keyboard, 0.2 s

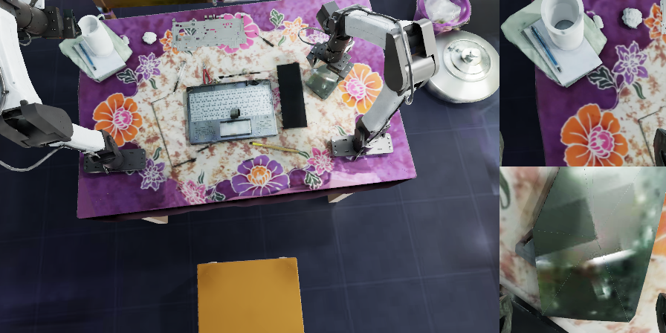R 261 927 592, -1 100 -2, 82 -1 -58, 97. L -503 676 553, -2 90 44, 100 0 3, 98. Camera 987, 0 96 26, 100 0 0

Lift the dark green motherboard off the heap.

R> d3 f2 w1 e1
